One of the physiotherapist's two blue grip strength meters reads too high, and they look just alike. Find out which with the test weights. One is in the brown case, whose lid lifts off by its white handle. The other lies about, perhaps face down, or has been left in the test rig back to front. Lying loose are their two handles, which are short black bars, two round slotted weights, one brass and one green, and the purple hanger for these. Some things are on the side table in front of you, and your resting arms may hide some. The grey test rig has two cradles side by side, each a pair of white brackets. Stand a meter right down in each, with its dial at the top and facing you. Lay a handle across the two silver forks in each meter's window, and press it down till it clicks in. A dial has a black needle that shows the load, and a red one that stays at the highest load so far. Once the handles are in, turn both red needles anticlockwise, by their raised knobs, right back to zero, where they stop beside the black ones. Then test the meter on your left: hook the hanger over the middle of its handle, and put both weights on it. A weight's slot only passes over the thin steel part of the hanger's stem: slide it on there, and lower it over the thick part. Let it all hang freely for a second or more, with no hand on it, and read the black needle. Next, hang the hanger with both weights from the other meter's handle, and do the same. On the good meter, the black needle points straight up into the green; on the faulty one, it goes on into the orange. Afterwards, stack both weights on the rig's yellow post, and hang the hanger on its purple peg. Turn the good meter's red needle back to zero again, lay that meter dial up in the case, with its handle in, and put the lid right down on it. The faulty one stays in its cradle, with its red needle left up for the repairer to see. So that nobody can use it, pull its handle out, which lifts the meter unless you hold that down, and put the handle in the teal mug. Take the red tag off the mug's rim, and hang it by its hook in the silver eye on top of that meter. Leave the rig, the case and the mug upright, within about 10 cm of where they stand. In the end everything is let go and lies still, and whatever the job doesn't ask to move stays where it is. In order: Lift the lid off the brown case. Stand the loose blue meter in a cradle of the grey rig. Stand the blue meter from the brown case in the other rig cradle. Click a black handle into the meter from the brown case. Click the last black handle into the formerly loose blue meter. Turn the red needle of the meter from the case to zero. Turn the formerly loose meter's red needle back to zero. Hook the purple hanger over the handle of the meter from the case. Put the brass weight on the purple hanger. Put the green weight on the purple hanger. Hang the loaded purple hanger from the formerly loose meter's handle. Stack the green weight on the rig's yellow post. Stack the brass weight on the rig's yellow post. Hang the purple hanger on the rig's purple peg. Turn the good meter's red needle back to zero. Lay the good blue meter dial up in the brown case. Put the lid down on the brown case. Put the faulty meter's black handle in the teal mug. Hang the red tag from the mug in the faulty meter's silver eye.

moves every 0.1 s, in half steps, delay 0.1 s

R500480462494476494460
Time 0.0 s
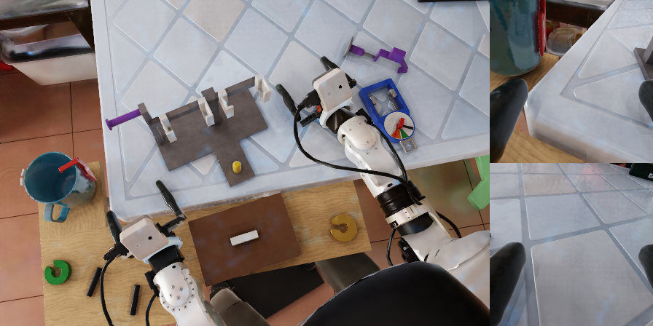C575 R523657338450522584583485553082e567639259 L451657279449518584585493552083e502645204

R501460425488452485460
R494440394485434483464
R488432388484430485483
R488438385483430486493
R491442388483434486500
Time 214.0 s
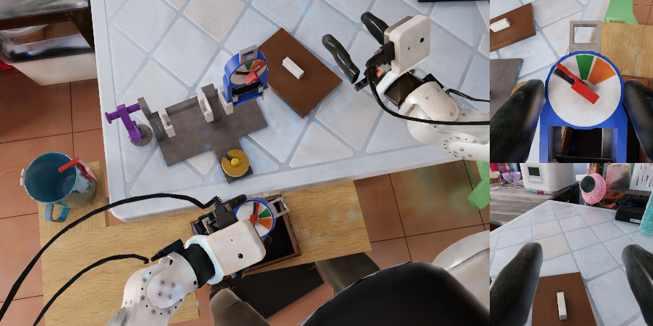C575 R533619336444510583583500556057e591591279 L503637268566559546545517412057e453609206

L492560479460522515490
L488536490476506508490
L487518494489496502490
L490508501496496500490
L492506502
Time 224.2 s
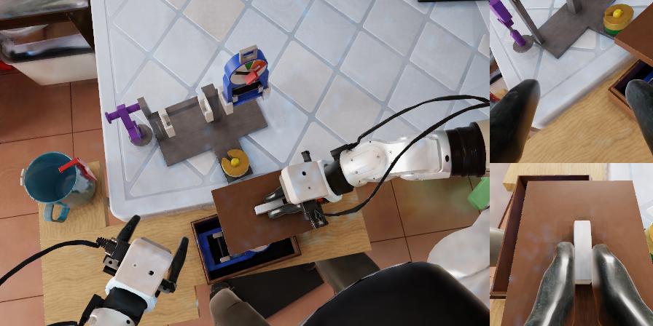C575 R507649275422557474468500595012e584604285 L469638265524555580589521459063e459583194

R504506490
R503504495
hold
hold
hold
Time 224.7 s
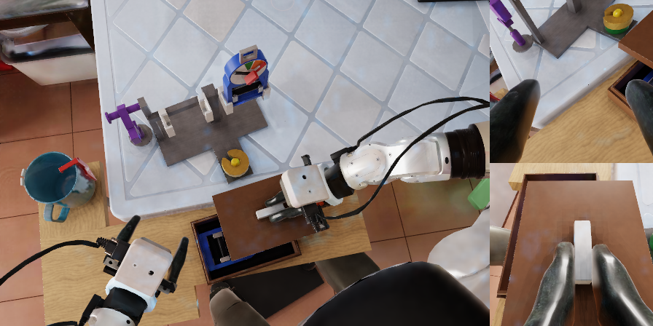C575 R508650273423557472467501594012e583605286 L468638265524555580589521459063e459583194

hold
R481502481
R461504461
R447504445
R447506445501502498490
R469514463
R490518482
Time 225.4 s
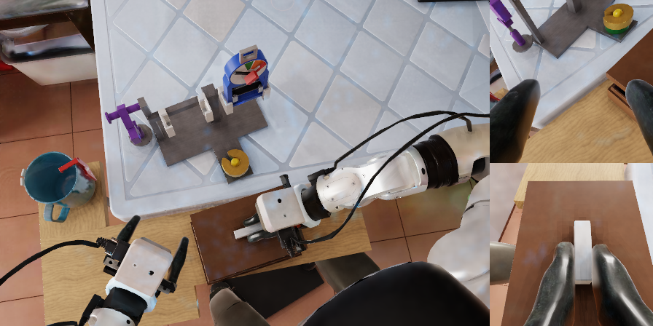C575 R498650264422556472467501594012e576613287 L469638265524555580589521459063e459583194

R503520499
R500514500
R497516498
R497522498
R498520499
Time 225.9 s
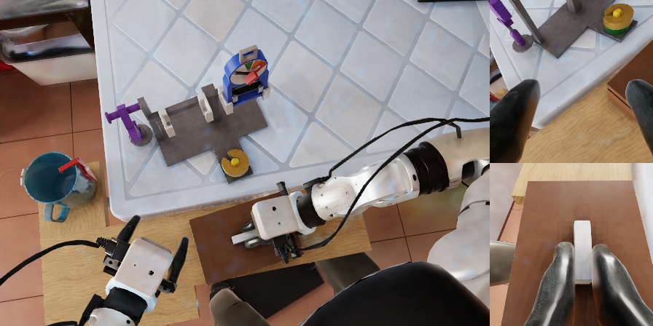C575 R498654264422557473468501595012e575616287 L469638265524555580589521459063e459583194

R497512501
R502510501
R502510501
R503508499
R503508499
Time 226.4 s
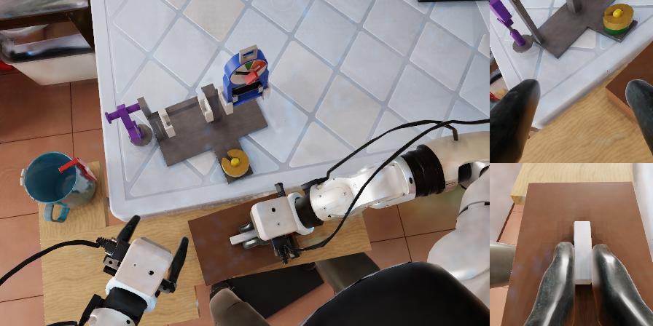C575 R497655263421556473467500595012e575617286 L469638265524555580589521459063e458584194

R503508499
R503510499
R503508499
R503508499
R503508499
R503508499
R503508499
R503508499
R503508499
R503508499500500496519 L511488535501494487460
R503508499500500496519 L523476572501490472460
R503480499499500497515 L530468595499486464469
R503456502 L529470592495486463488
R503438507 L523480583490484463500
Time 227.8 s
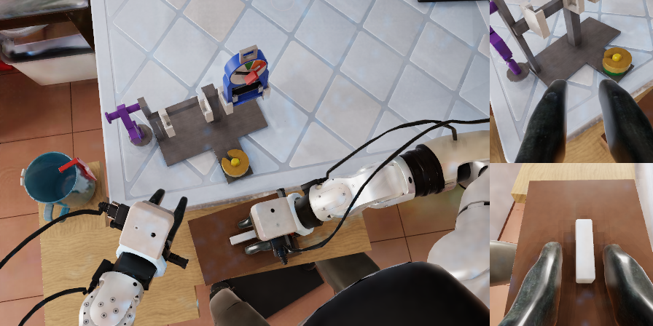C575 R498655264423558473468501595029e575616287 L474632279529546584593507464020e455598197

R497426505497502508500 L520488577488482459500
R504422535497508512500 L526500559489480446500
R507412556496514521500 L528508546492476438500
R506400580496518528510 L532506535497472430500
R505392586494518532510 L536498533501470425500
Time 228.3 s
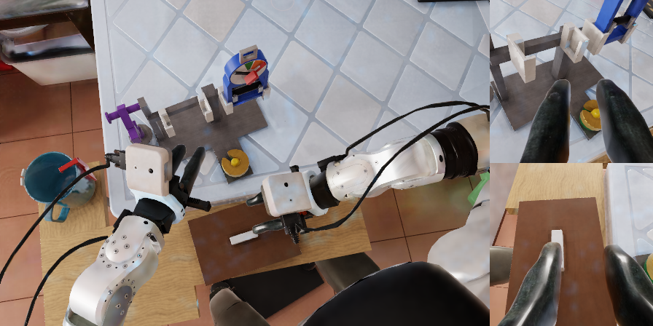C575 R501642272419555479475500597031e580605288 L480630294533539586592468479019e454615212

R505390593495520535506 L533494530502470423500
R504390598495522535500 L531488534506468423500
R503386599496522536500 L531488534506468423500
R505386603497522534500 L529490533505468425500
R511388606498522532500 L532490532503470424500e585574519
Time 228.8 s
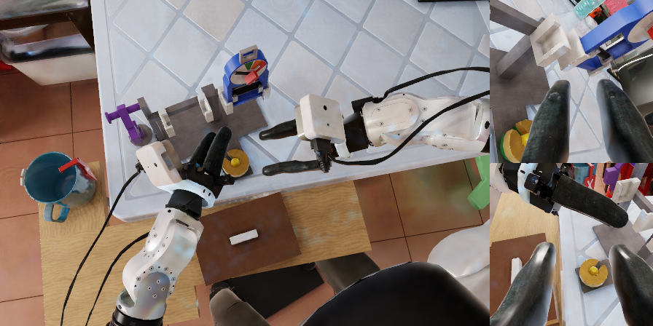C575 R504623292408539491491502600038e587592284 L489631301530519593560420497019e464630215

R513388606498524532500 L535494531503470424500e601570520
R515390607498524532500 L531496529502470426500
R515386607500524533500 L528494530505470429500
R510418573501516524500 L523494517505482456500
R506454535501508513500 L515496507504492483500e535510505
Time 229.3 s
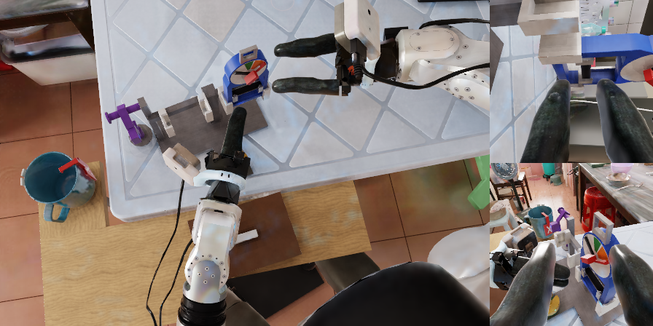C575 R507604313402520505507505600038e587588283 L495632307514505599505400505019e483642219

R502474511503502507500 L512492500e513502501
R498476506503502507500 L514488500
R498476506505502508500 L513488499
R498476506506502506500 L515488498
R500480504504500505500 L515488498
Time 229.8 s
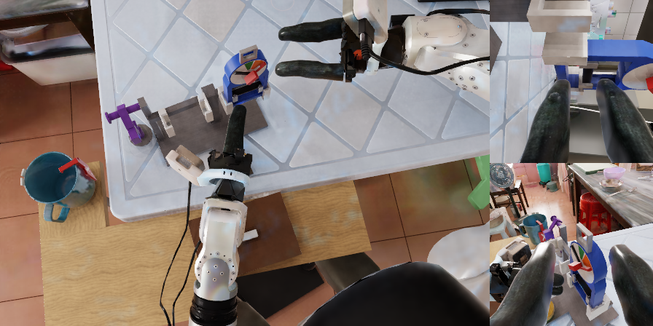C575 R508602315402518507508506599038e587588283 L495632308511505599501400505019e487643220

R501488503 L510492499
R501494503 L506496499
hold
hold
hold
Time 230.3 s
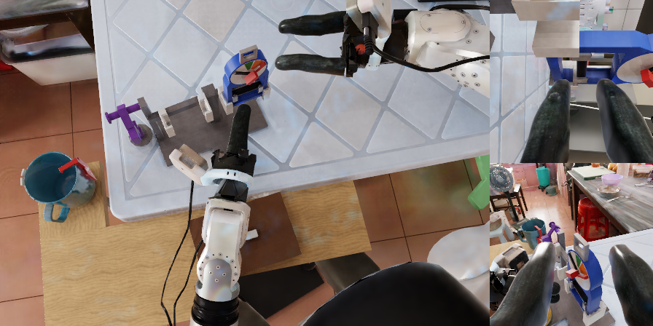C575 R507600316402516508509505600038e587588284 L497631308512503599501400503019e487643220

hold
R477502502500502500461 L501500506
R456504505502502501461 L501502513
R445516508501502498475 L501504517498500499500
R452528512500504493494 L500506519
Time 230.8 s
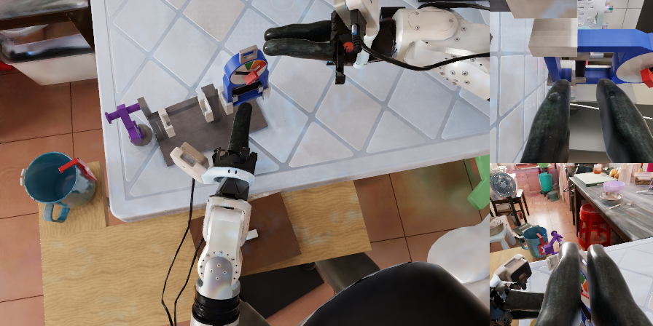C575 R502598316401513507507504600003e584591286 L497631309512503599501400503019e488643221

R469530511500504493500 L502504530e523498527
R481532507500504493500 L503504540e527496536
R493524503 L500504538
R496514500 L492510528
R497510498 L496506517
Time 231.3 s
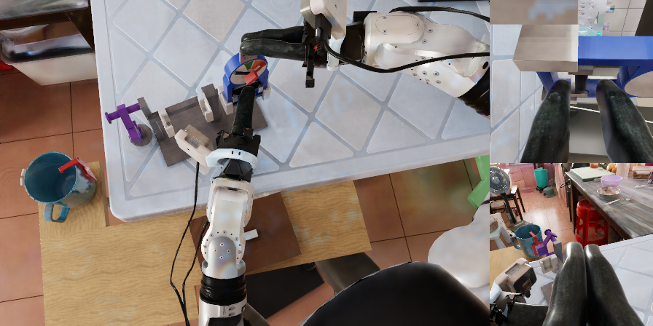C575 R497602318402516509510504599000e580595290 L498631315513504599501400504019e491643226

R498510499 L500502512
R497510498 L498500506501500498481e513500506
R498510496 L498498503501500498481e514500504
R499510497 L496500502500500500491
R499510497 L497502501499500502491
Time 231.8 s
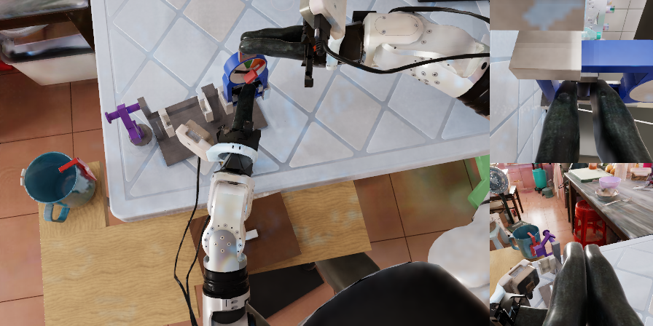C575 R496602318402515510511503599000e580596290 L499631317513503599500400503009e493642228

R499508497 L497502501500498500491
R499508497 L499494502
R499508497 L499486502
R499508497 L499482502
R499506497 L500476500
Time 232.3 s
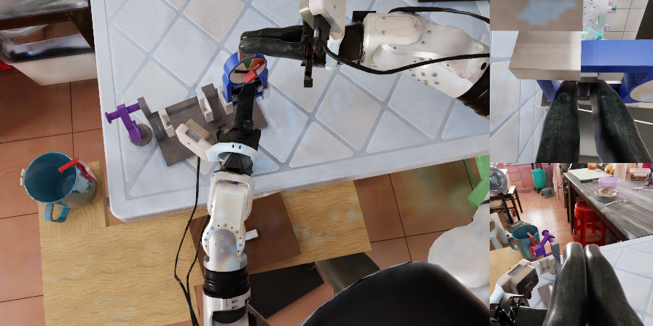C575 R496602318402515510511503599000e580596290 L499631317513505599501400505009e493642228

R501506498 L500476500
R501506498 L500478500
R502506501 L502478501e513498506
R502504501 L502480501506502499491e513498506
R502504501 L502482501
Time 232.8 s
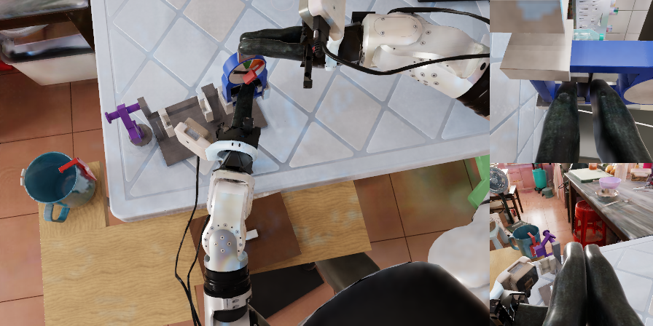C575 R496602318402515510510503599000e580596290 L498630317512506599500400506009e493642229

R502504501 L502486501
R502504501 L502486501
R502504501 L502488501
R502504501 L502488501
R502504501 L500496500
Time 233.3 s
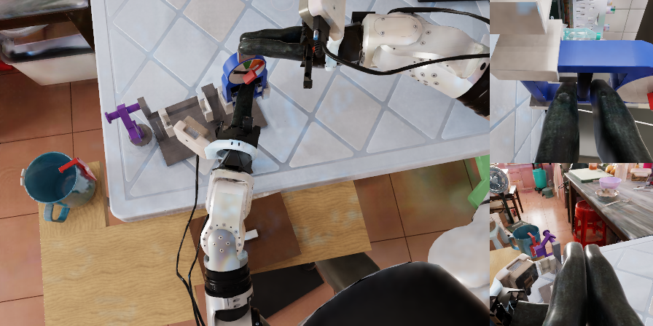C575 R496602318402515510510503599000e580596290 L498629317513505599500400505009e494642229

R502504501
R502504501
R502504501
R502504501
R502504501
R509490501 L509500482
R517474499 L517500466
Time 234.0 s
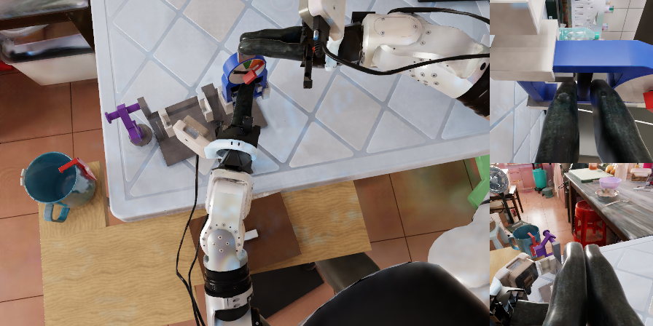C575 R496602318402515510510503599000e580595289 L498628317513504599500400504009e493642229

R550464496500500500530 L513474439504514527491
R580452494501500506530 L504448427508528555491
R558444494505500510522 L497434422511536571491
R514432492510496518505 L497436427510536570491
R490446494510496518500 L482468453504524569491
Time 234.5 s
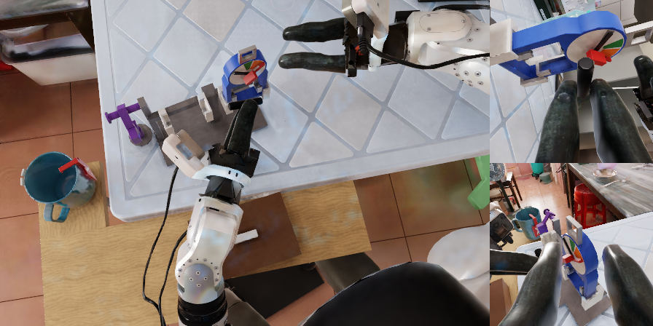C575 R508602317403523510512507599028e587587283 L498618304526503597532405495009e484641224

R494462501509500513500 L466494476499510568491
R496464502510500511500 L451518499495500568491e450468504
R497466505508500510500 L441526507495494568491
R500472504506500509500 L432534514494488569491
R500482504506502506500 L428536516494486569491
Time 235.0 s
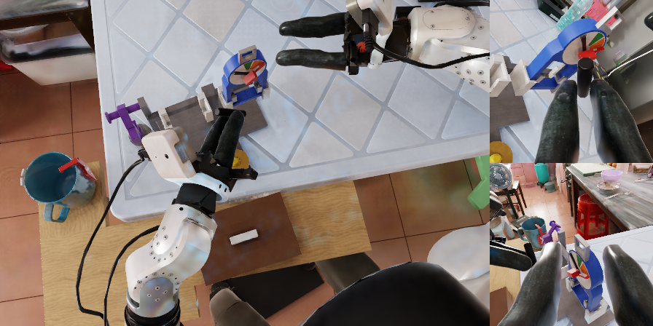C575 R507598316402518509510505599029e587587283 L492616300529516594575435488009e469634224

R501492503e502510501 L426536512492490568491
Re501514503 L425538507489494566491
L416540482481510559491
L410540462474522552491
L403540443467532545491
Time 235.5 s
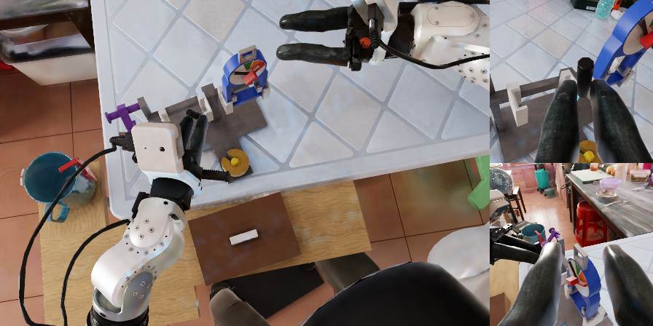C575 R507596316402515509510504599029e587588283 L479622300521533592597478486009e460624222

L403532436465538540491
L394534435464536538491
L392534438462532537491
L384528459464516538491
L376524478464500538491
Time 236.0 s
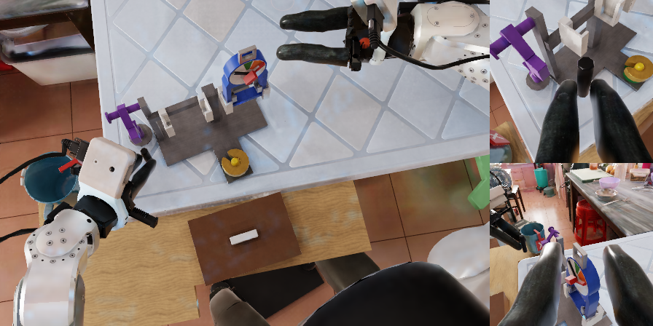C575 R507596316402516509510503599029e587588283 L462629287532563571591501458009e452606214

L367528489464486538491
L359528494464478538491
L358528492463476540491
L356524491464474541491
L354522488464474541491
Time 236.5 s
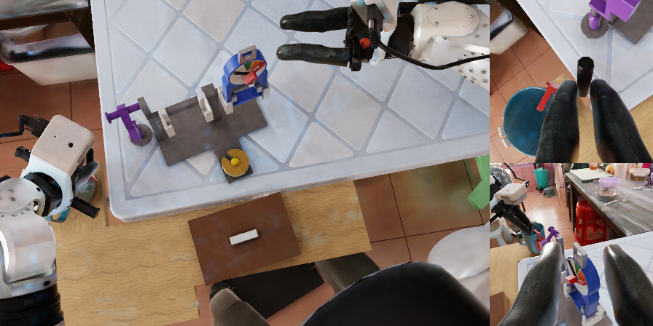C575 R508596316402516509510503599029e587588283 L439633288510585551589515457009e452599224

Re501512503 L352520484464474541491
Re501512503 L395512483477480528491
L433506474489484514491
R500496500 L461500473497488505491
L478496486501492503491
